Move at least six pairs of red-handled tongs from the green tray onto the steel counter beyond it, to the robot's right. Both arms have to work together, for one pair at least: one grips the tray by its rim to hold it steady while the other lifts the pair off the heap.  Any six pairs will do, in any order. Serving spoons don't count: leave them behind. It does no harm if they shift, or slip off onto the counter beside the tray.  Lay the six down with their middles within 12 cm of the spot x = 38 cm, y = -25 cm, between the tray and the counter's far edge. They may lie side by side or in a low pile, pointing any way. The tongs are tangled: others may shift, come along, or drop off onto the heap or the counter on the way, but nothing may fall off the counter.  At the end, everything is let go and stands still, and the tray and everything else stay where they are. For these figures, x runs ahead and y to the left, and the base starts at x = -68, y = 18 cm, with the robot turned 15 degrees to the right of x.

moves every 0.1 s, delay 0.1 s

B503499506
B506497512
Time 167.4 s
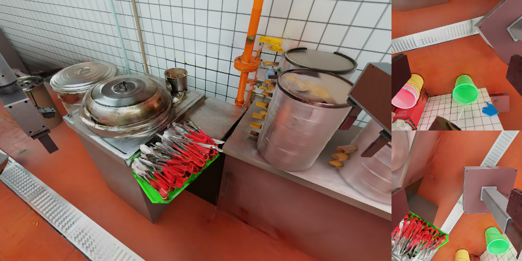C542 R600581331499600500497500400085e653563317 L397595344500600499573499431084e352582320 E500543

B510496517
B512495520
B513494521
B513494521
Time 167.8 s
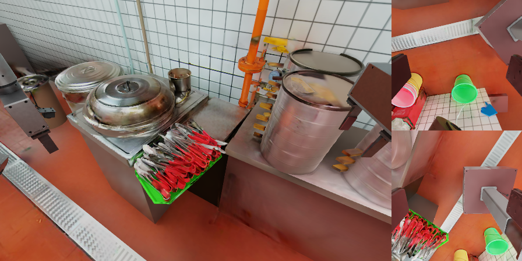C542 R596581334499600500499500400085e651563319 L394595344500600499574499432084e350582319 E500543

B513493522
B513493522
B513493522
B513493522
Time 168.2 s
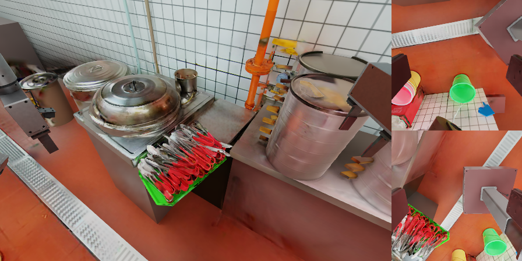C542 R602582332499600500498500400085e656564317 L399596344500600499573499432084e355582320 E500543

B513493522
B513493522
B513494522
B513494522
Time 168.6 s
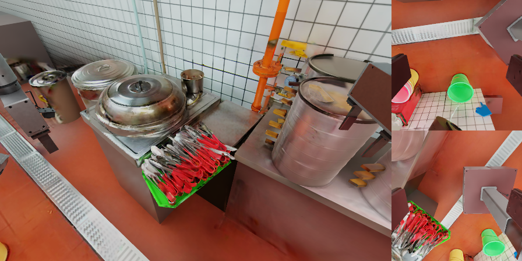C542 R598579335499600500498500400085e652562320 L395593346500600499573499432084e351580322 E500543

B513494523
B513493522
B513493522
B513493522
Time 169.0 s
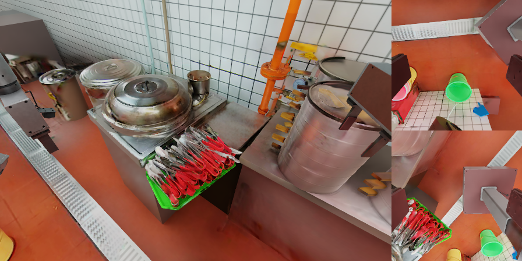C542 R600585335499600500499500400085e654567320 L397599343500600499574499433084e354585319 E500543

B513493522
B513493522
B512493522
B512493522
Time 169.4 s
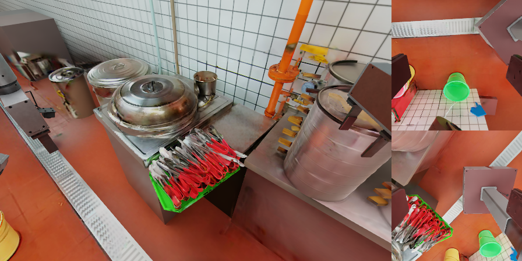C542 R594585334499600500499500400085e649567320 L391598343500600499574499433084e348585319 E500543

B512493522
B513494522
B513494522
B513494522
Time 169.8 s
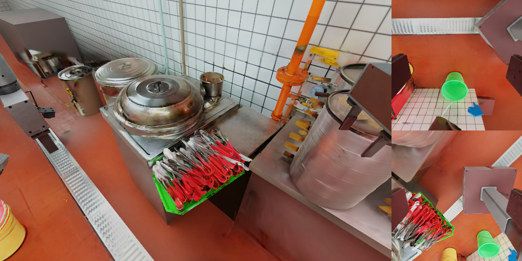C542 R596582328499600500499500400085e650564314 L393595336500600499574499433084e350582312 E500543

B513493522
B513493522
B512493522
B512493522
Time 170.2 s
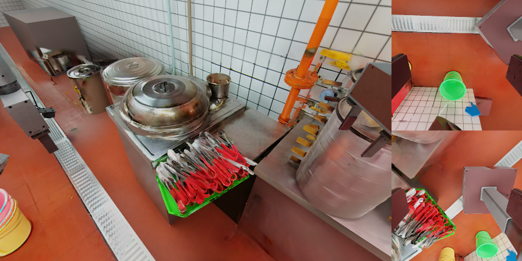C542 R600582334499600500500500400085e654564320 L397595341500600499575499433084e354582316 E500543

B512493523
B513493523
B513493523
B513493522
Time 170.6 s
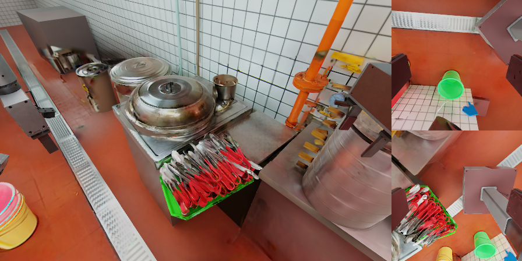C543 R598583332499600500498500400085e652565318 L395596342500600499574499432084e351583318 E500543

B513493522
B512493522
B512493522
B512493522
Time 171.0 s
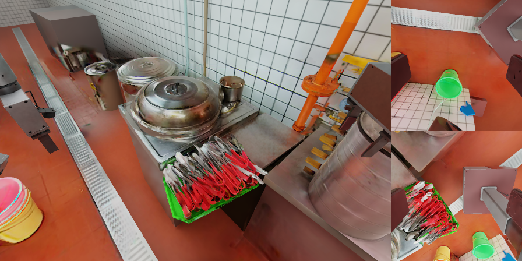C542 R600584333499600500498500400085e654566318 L397597345500600499573499432084e353584321 E500543

B512494522
B513494522
B513494522
B513493522
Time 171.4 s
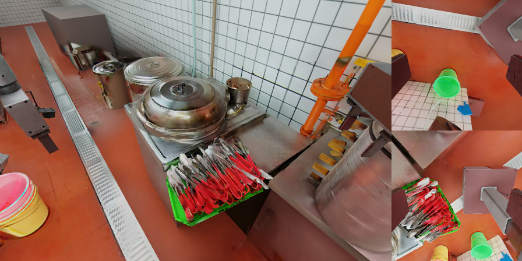C542 R595583331499600500499500400085e649565317 L392597339500600499574499433084e348584315 E500543

B513493522
B512493523
B512493523
B512494523
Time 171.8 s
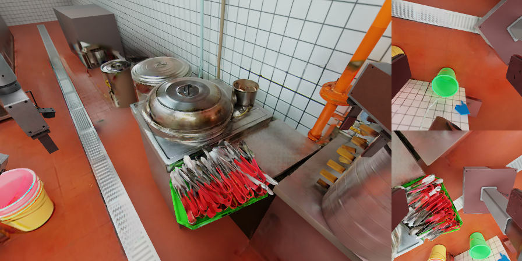C543 R596584332499600500498500400085e650566317 L393597342500600499574499432084e349584318 E500543

B512494522
B513494522
B513494522
B513494522
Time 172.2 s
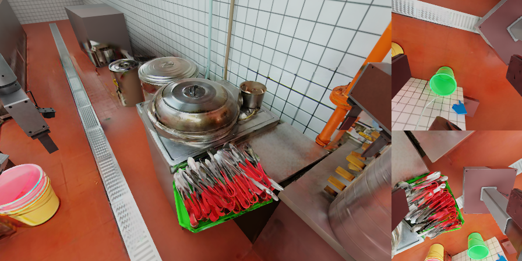C543 R603584333499600500498500400085e657567318 L400598343500600499574499432084e356585318 E500543

B513494522
B513494522
B513495522
B513495522
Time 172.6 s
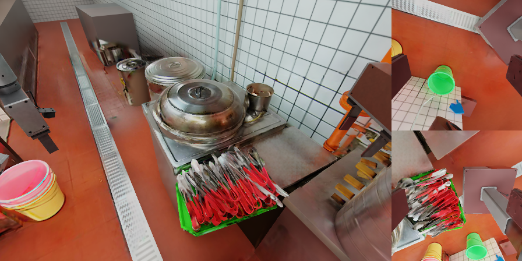C542 R598581335499600500498500400085e652563320 L395595345500600499573499432084e351582321 E500543

B513495522
B513496522
B513496522
B514496522
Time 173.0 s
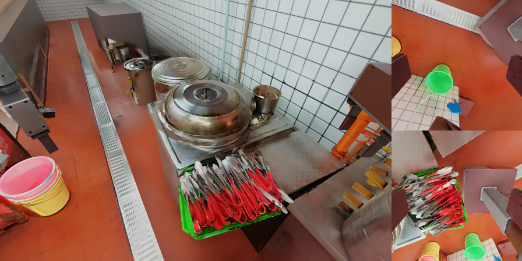C542 R600588333499600500498500400085e654570318 L397601342500600499574499432084e353588318 E500543

B514496522
B514496522
B514496523
B514496523
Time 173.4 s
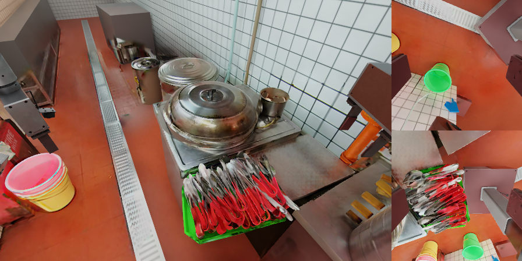C542 R598583335499600500497500400085e652565320 L395596347500600499573499432084e351583323 E500543

B514496523
B514496522
B514496522
B514496522
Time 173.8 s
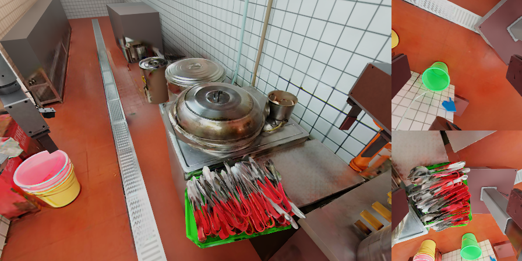C542 R597583334499600500500500400085e652565321 L394597340500600499575499434084e351584315 E500543

B514496522
B514496522
B514496522
B510497516
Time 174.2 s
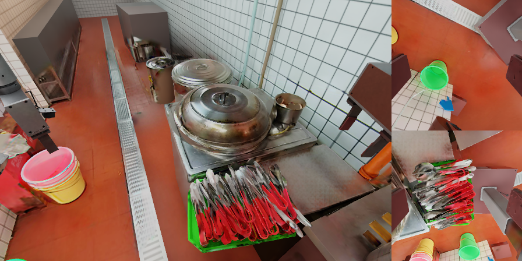C542 R599582331499600500499500400085e654564316 L396596340500600499574499432084e353582316 E500543

B507498511
B504500506
hold
hold
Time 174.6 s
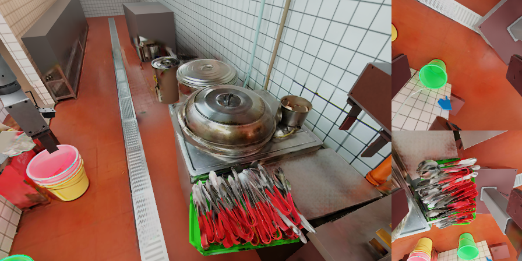C542 R600582329499600500498500400085e654564314 L397596341500600499573499432084e353582317 E500543

hold
hold
E350565
E350565
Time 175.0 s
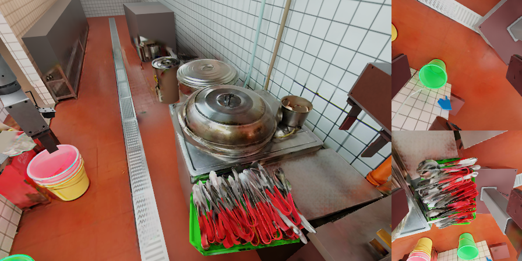C542 R600582329499600500498500400085e654564314 L397596341500600499573499432084e353582317 E496545

E393526
E463502
hold
hold
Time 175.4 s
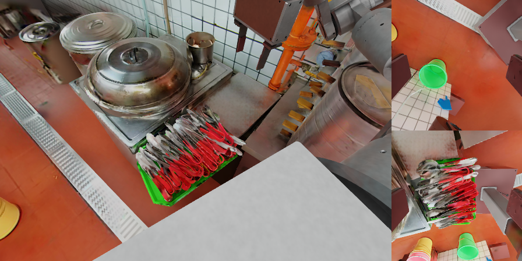C555 R536581366499600500547500412085e591563380 L355594275501600499597499477084e328581233 E470556

hold
R499500500e500499500
R495501498500496500500e499498500
R490503497500492501500e499496500
R485506496501489501500e499494500
R481508494501486501500e498492500
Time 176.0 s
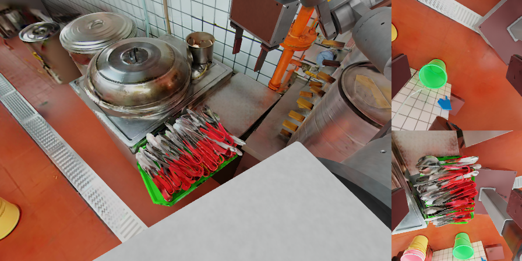C555 R533583365498600500556501417085e591561380 L355594276501600499597499477084e328581233 E470556

R478509492501483502500e498490500
R476511492501481502500e498489500
R474514491501479501500e497487499
R473516490502477501500e497485499
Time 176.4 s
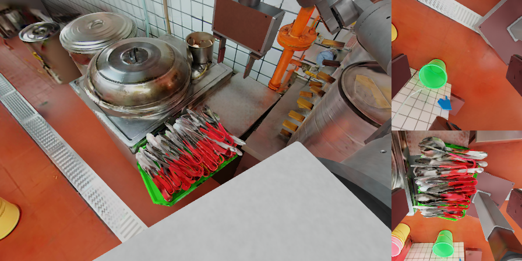C555 R522588361496600501578504437085e590557379 L355594275501600499597499477084e328581233 E470556

R475519490502476501500e498484499
R475521491503475502500e499483498
R476523492503474502500e499482498
R478524493503473501500e499480498
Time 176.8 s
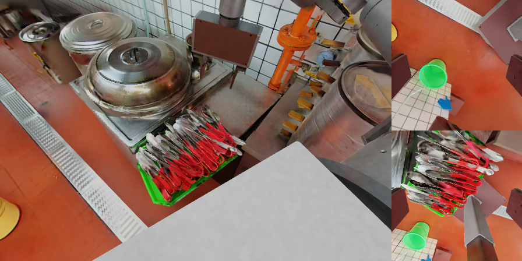C555 R511597357493600502596508472085e589550379 L355594275501600499597499477084e328581233 E470556

R481524495504473501500e499479497
R484526497504474501500e500479497
R488526499504475501500e501479496
R490526502505475501500e501478496
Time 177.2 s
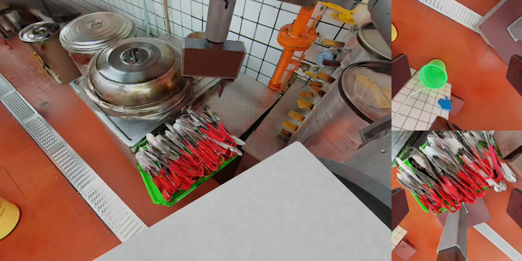C555 R504608356490599504599510514085e589541378 L355594275501600499597499477084e328581233 E470556

R493525505506476500500e500478495
R496524507505478500500e501479495
R499523509505479500500e502479495
R503521510505481499500e502481495
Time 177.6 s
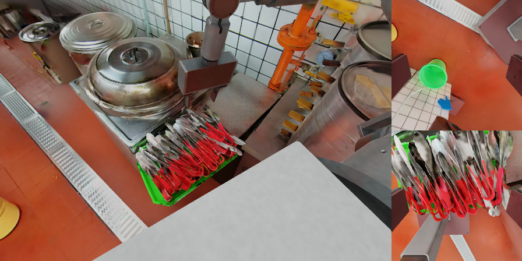C555 R502619359487599507587508548085e589533376 L355594275501600499597499477084e328581233 E470556

R502517511505483500500e502482495
R503515512505484500500e502484495
R505513512505486500500e502485495
R505510511504489500500e502487495
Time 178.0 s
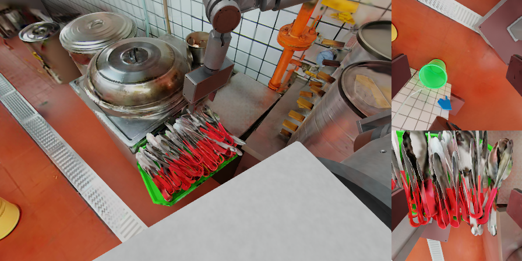C555 R504626363485598511573503568085e590526373 L354594275501600499597499477084e328581233 E470556

R504508509503491499500e500490496
R503505506503493499500e500493497
R502503504502496500500e500496498
R501501502e501498499
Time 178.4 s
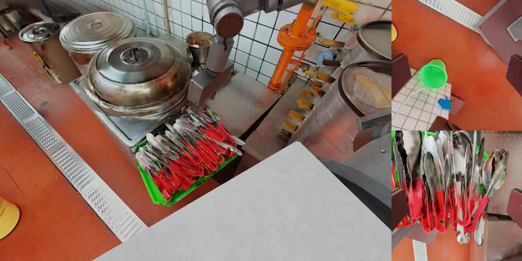C555 R505628366485598513566500575085e590523372 L354594275501600499597499477084e328581233 E470556

hold
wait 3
R501509500499500499493 L505505503499498499500
R503519500499500497493 L510509505498497498500
R505526501499501496488 L519518510497495497495e497497497
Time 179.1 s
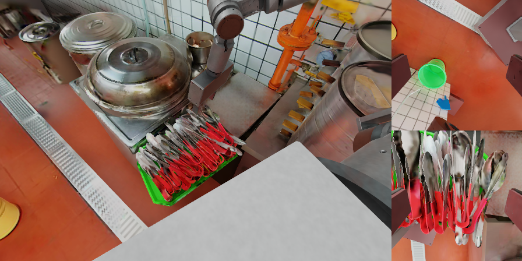C555 R506631366486598513565499576079e589524373 L356596276502600498598498479084e329582234 E470556

R505529501499501496489 L527526515496492496495e498498498
R505530500499500495486 L533533519495490495493
R505530500499500495489 L538538521494489494495
R505524500499500496490 L541540522494488493493
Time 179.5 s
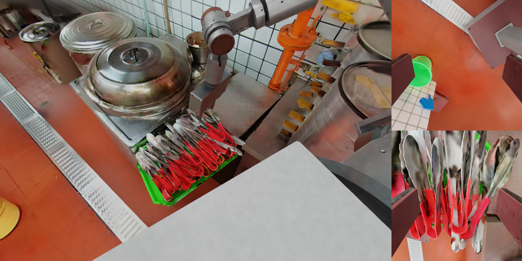C555 R507642367492599512565496576063e584528375 L368607283508599493599491492077e331584236 E470556

R504519500500500497493 L541539522494488493495e519523515
R502510500 L541540522494489493493e520523515
R501503499 L541540522494489493495
L542540523494488493493
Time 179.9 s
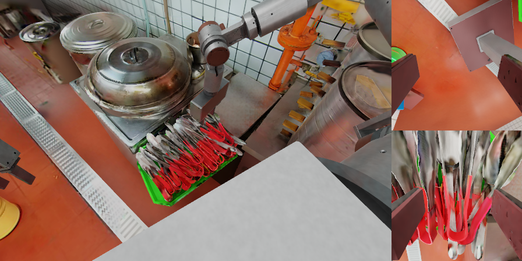C555 R509649366496599511565494576056e581532376 L385624293521597487597481512068e340595243 E470556

L541538522494488494494
L542540522494488493493
L541539522494488493495
L541539522494488493493
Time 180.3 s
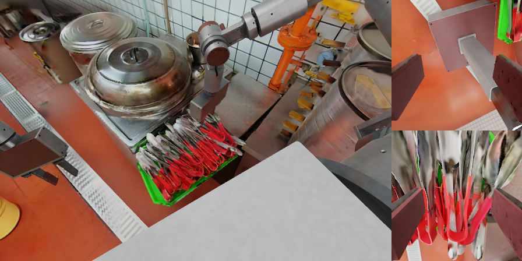C555 R509649366496599511565494576056e581532376 L405643304535592483590473534059e353607249 E470556

L543539523494488493494
L542538522494488493493
L542540522493488493495
L543541516494489494494
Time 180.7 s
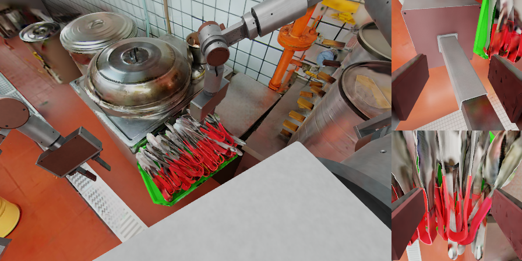C555 R509649366496599511565494576056e581532376 L423660314547586482579468553051e365616252 E470556

L544542509495490495495
L538539496497495497500
L532534486
L523526486
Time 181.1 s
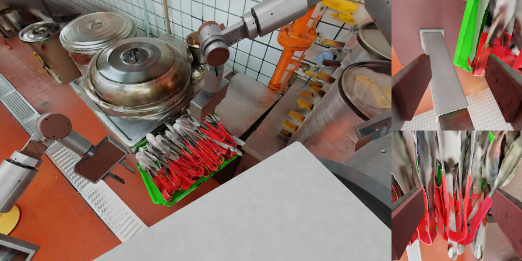C555 R509649366496599511565494576056e581532376 L439677313552583482572468561046e375624250 E470556

L516517488
L508508494
L502502499
hold
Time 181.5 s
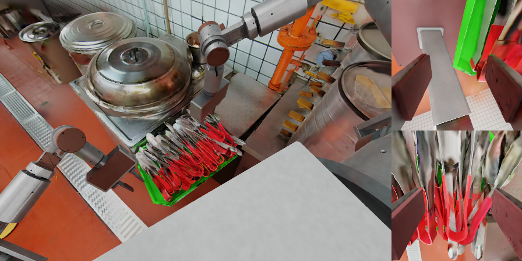C555 R509649366496599511565494576056e580533376 L443681310552583482572468561046e378629247 E470556

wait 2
R499510502 L505508499500500500493
R499521503 L510516498500499500493
R499526502 L513521497500499500490
R499526502 L513522497500499500492
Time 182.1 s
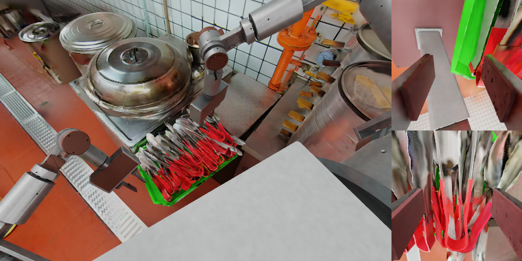C555 R508655368495599512565494576056e579536377 L446686310553583483571468562036e380630247 E470556

R500521502 L511518497500500500495
R500515501 L508513497
R499512500 L506510498
R499511501 L506510498
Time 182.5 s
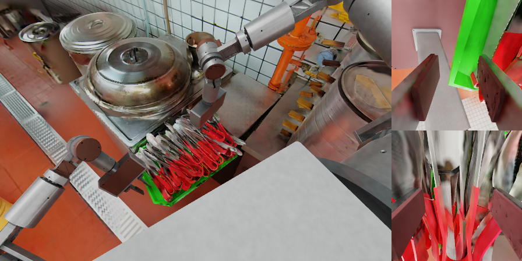C555 R508663368496599512565494576056e577541378 L450693309553583483571468562032e383633245 E470556

R500511501 L507509498e510507496
R500511501 L507509498e511507495
R500506501499500500460 L504505499500500499468
R500502500499500500460 L501501499500500499468
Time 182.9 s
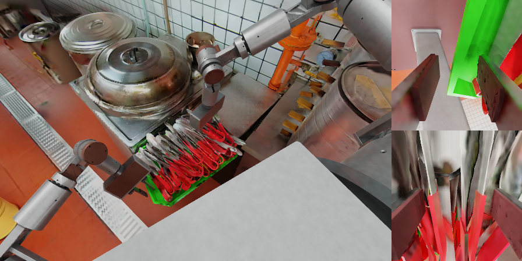C555 R508667369495599511565494576042e576544378 L452696308553583482572467562014e386635244 E470556

R500500500500501500460 L500500500500500500486
R500500500500500500460 L500500500499499501488
R500500500500500500460 L500500500499499500488
L500500500500499500488
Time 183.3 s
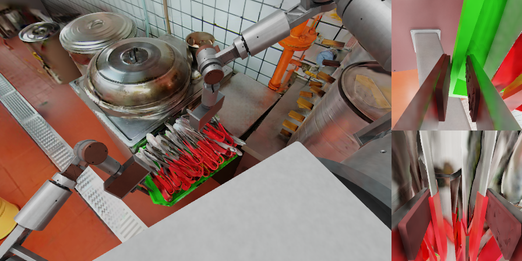C555 R508667369495599511565495576042e576543378 L452696308553583483572467561012e386635244 E470556

R500490499
R500481499
R501476500
R502474501
R504472506
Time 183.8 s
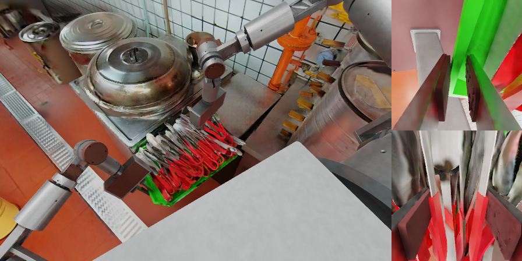C555 R509660368496599511566494575042e578540377 L452696308553583483572467561012e386635244 E470556

R505471511
R509469518
R511469522
R509475519
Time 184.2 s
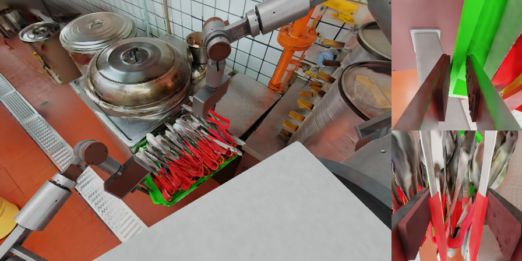C555 R512646375496599511565494576042e586533376 L452696308553583483572467561012e386635244 E470556

R507483514
R503492506
R501498501
hold
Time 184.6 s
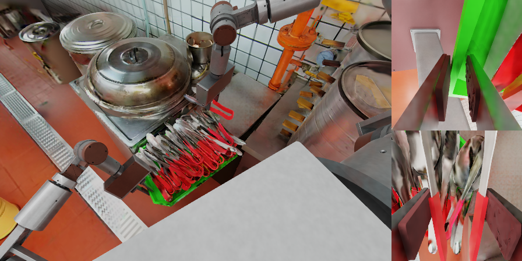C555 R514642378496599511565494575042e590530375 L452696308553583483572467561012e386635244 E470556

hold
R503503508500505501490
R506506516500510501490
R512511530500519502490
R518516539500525503490
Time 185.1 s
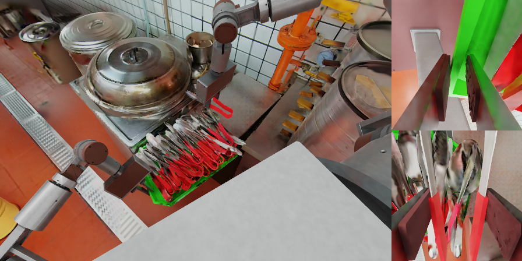C555 R515642383495599512574495567042e592531375 L452696308553583483572467561012e386635244 E470556

R521519545501529503490
R522521550501532503490
R523521552500533504490
R523521551500533504490
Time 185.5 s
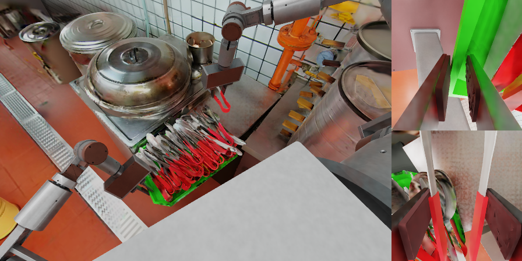C555 R525651407496599515598500522042e597538376 L452696308553583483572467561012e386635244 E470556

R524522551500533503490
R523521550500532503490
R523521550500532504490
R523522550501532504490
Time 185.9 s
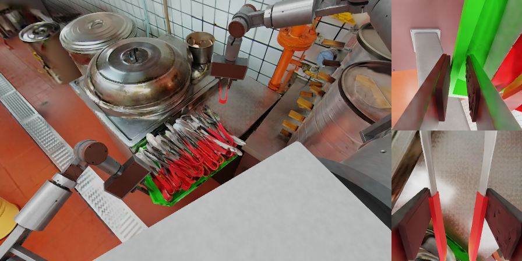C555 R534659426499599517598505479042e598546378 L452696308553583483572467561012e386635244 E470556

R521523546501533503490
R520523541500533503490
R520527535500519502490
R521531531500505501490
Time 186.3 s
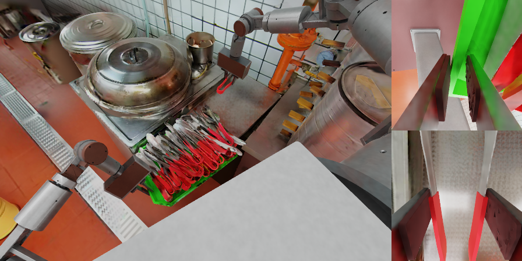C555 R546670448502598518576510436042e592559379 L452696308553583483572467561012e386635244 E470556

R519531523
R516530516
R509524508
R504518503
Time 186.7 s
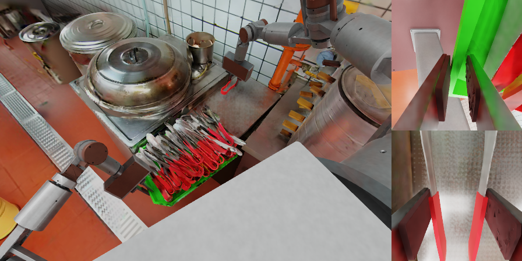C555 R552681455502598518576510435042e588569379 L452696308553583483572467561012e386635244 E470556

R501515501
R500514500
R500508499500500500514
R500502500500500500510
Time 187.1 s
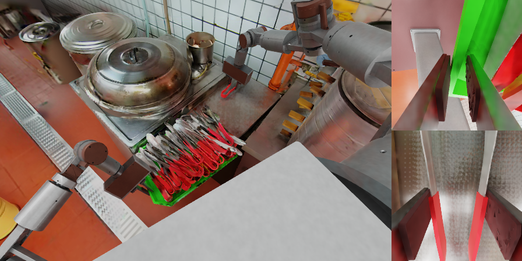C555 R553687455502598518576510435043e586574378 L452696308553583483572467561012e386635244 E470556

R500500501500500500506
hold
hold
hold
